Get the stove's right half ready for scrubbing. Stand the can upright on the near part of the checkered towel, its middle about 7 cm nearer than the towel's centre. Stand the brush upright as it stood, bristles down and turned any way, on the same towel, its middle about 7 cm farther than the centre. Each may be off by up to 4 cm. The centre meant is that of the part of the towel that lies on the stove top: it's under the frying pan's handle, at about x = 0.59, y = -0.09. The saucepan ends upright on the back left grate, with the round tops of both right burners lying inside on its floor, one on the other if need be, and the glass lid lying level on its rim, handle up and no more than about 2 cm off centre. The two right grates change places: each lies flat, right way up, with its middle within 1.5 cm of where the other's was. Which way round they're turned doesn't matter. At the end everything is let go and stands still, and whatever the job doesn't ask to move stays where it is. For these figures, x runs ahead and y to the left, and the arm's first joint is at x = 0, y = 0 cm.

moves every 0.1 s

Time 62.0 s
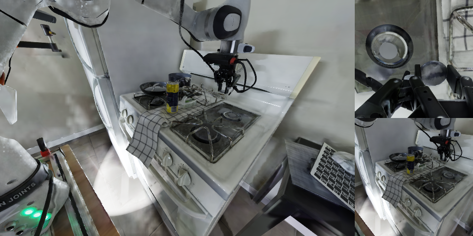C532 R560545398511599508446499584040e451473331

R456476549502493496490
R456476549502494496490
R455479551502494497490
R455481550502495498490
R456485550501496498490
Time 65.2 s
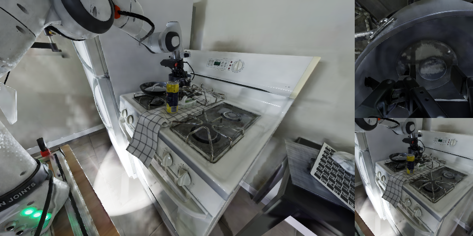C532 R508557462517598514434500575052e433481352

hold
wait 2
R498490498
R496479497
R493464493
R491457491
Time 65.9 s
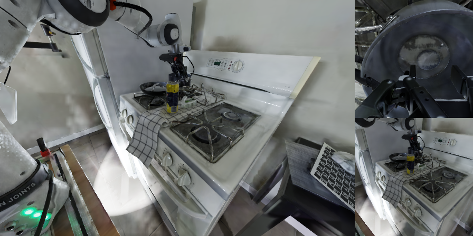C532 R507546461517597515434500575052e432477350

R495455488500501501500
R499456485500503501500
R521470473500508503512
R538483464501511505512
R553497458502513506521
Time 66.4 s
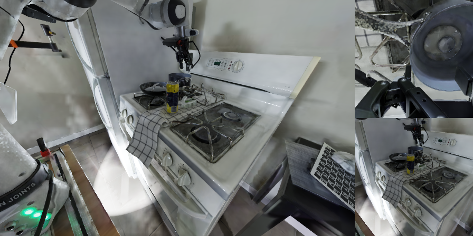C532 R517530448514598514445496583063e435471344

R552501459503514505512
R547511464502514505520
R547519468503513505513
R541534478502510505512
R533542486502508503507
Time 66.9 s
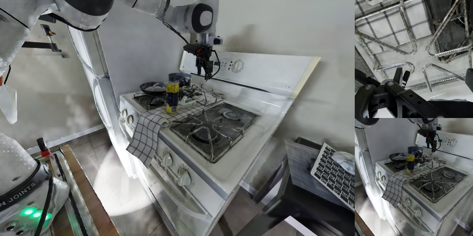C532 R542541430509598515466488593086e446476340

R518538498501505502500
R511529501501503501500
R504510501
hold
R499497501
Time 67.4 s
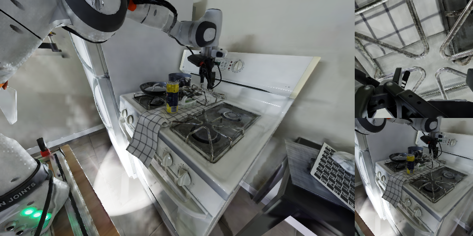C532 R546551430509598516470487595087e450482341

R498499500
hold
hold
hold
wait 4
R500508502
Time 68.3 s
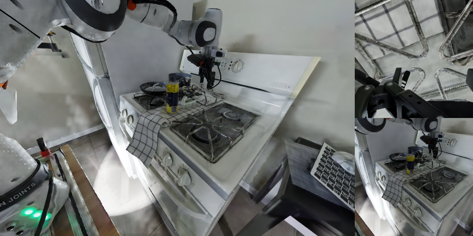C532 R546551430508598516470487595087e450482341

R500517505
R502524506500501499500
R503524506
R503517504
R502513503
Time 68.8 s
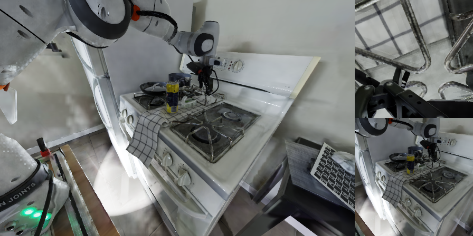C532 R546561432509598516471488595087e450486343

R502508503500500500469
R502503502500500500469
R501500501500500500471
R500500500500500500481
R501501500500500500482
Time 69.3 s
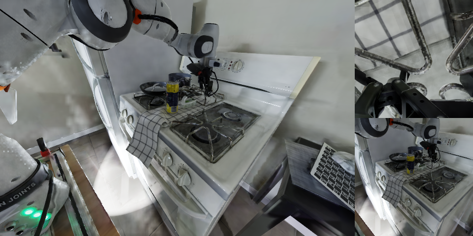C532 R546562432509598516471488595074e451487343

R501501500500500500482
R505491498500500500460
R509481495500500500460
R523482479499500498460
R534490465498500496490
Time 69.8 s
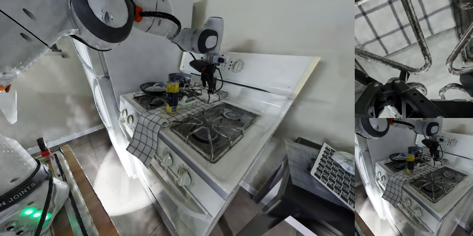C532 R552557427510598514471489595074e453487341

R541502456497500495490
R540503458497500495490
R538500459497500495490
R539500458497499495490
R536502456497499495490
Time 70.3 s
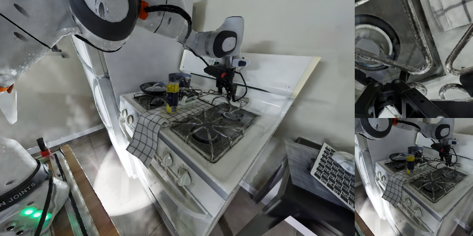C532 R572560403517598509470497595074e458486335

R531502455497500495490
R513501456498500496490
R498500456
R491505466
R494510476
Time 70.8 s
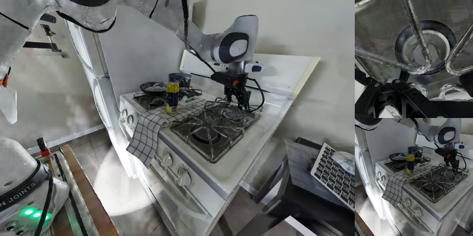C532 R576563382520598506470500596073e456476328

R499513491
R501510498
R502501502
R502501502
R502501501500500499515
